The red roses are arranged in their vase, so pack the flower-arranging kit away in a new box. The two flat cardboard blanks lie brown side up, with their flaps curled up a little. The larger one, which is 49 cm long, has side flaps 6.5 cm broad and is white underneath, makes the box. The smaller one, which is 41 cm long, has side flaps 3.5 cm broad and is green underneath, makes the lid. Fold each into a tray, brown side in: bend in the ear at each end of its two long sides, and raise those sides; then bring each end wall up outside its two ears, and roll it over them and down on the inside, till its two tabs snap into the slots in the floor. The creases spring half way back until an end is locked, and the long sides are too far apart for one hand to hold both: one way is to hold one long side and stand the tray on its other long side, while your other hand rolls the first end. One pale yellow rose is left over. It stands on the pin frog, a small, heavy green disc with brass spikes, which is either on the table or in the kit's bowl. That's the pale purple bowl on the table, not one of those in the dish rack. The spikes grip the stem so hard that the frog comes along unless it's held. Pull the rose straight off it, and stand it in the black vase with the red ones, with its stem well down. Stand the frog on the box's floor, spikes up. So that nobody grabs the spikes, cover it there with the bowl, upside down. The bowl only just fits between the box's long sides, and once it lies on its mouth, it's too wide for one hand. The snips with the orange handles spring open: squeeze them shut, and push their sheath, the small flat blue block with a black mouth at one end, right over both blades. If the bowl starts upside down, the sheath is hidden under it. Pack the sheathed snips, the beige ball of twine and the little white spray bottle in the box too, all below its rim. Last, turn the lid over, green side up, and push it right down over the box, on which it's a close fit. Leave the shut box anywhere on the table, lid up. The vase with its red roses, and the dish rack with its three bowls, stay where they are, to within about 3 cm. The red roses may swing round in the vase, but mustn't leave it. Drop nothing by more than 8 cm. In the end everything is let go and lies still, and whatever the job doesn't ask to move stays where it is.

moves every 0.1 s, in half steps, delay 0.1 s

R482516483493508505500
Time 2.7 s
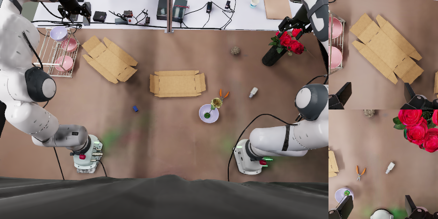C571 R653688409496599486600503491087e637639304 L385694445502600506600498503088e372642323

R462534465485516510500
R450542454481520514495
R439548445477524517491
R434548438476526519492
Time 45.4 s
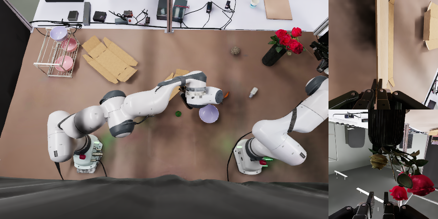C571 R727730437421489560439508421019e692691334 L523772380452574547447433552004e445694313

R478448444494502462500 L493476505493464480497e494512536
R481460453494502469500 L496482507495470484497
R478454449493500468500 L492476507494470483497
R474454444492498466500 L489466508494468483497
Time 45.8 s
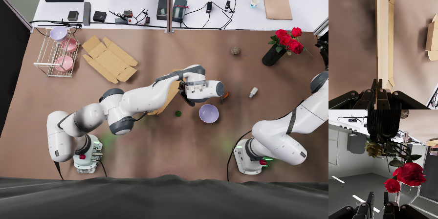C571 R725720430421500562439515422019e686678331 L522768380451578539437438546004e444694316

R472450439489496462500 L486458504493466480497
R477462451491498467500 L489462503494470483497
R476456448491496467495 L485458503495470481497
R474456444489494466495 L481458501495468481497
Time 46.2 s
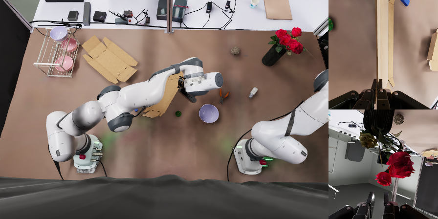C571 R722711423422513561442520421019e679666327 L521763380453583530427444540004e442691319

R472452439487492463495 L478456499494464478497
R481464453490494469500e458446460 L479466500495472484497
R472460448487490463500e448440453 L477456501497468477497
R463458440482488458500 L475448500497462473497
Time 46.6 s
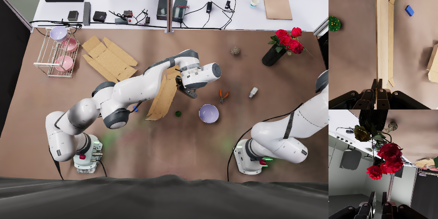C571 R719703416423527557447523418015e672656321 L518757380455587522419451531004e438684321

R445466442479482452500 L470438500497456464497
R432468446476480448500 L464428503497454460497
R421488456474480449500 L459428504498456455497
R416506462473480450500 L456430501499458453497
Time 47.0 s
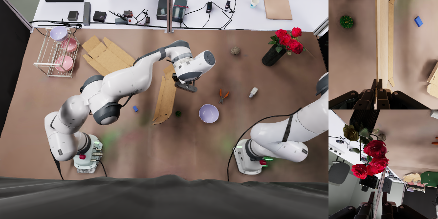C571 R710698409426548547460524412015e663648313 L516749381466593513408465515004e430672322

R444512473480486466500 L463454497501470466497
R445524479481486469500 L464462494501474469497
R448536482479486468500 L472466493502474467497
R458538485480488470500 L481472496502476467497
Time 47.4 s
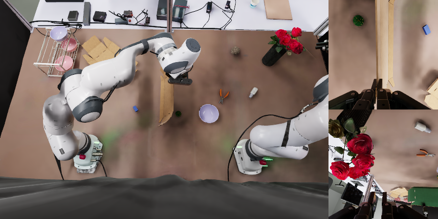C571 R698699406432565534473521406015e654642306 L511740381482598509402481501004e417657320

R446536490479486468500 L477466503503474465497
R440534489478484465500 L475458507505474462497
R451528489482486467500 L478460506506476464497
R447526489481486464495 L474456506507476463497
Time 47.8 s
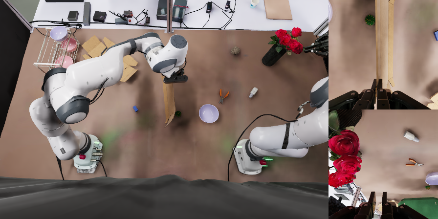C571 R687706406439577521484514402015e649640303 L508736382496600508400497491004e407649316

R445530488482484462495 L474452506508474461497
R458524488484488468500 L478458506508476465497
R453526490483486465500 L474454510509476464497
R453530490482484462500 L473450512511474460497
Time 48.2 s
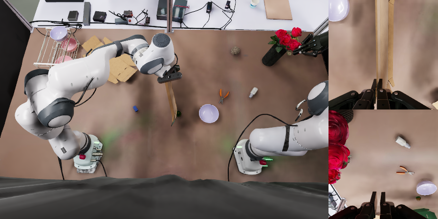C571 R675711405450586509494506400010e645638299 L505731382512599512403514482004e397643311

R465524492485486466500 L477456512511478465497
R459524495486484464500 L472452514511476465497
R458526497486484460500 L472448514513474461497
R471520498490486465500 L480454516511476467497
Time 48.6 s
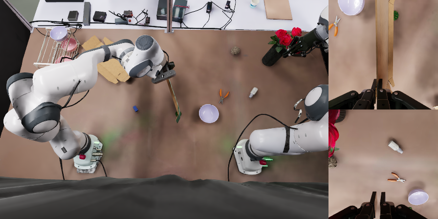C571 R665716404463593496504498400010e642638298 L501727384526595518408530473004e387639305

R463522500491484463500 L477454517512474466497
R460524498490482460500 L477450521514472462497
R473516499492486466500 L484456521513476468497
R465518501494484462500 L482458524513472468497
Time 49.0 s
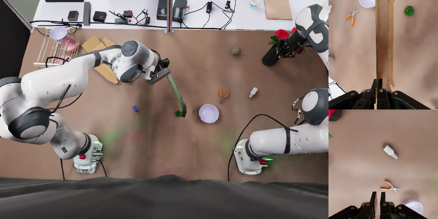C571 R655722403479597487512490401010e639637297 L498722386538588527418546466004e380637300

R463520505493482459500 L482456531516468468497
R476514505496484466500 L490460531513474473497
R467518506500482463500 L491468541514468478497
R463520509502478460500 L497472551513462480497
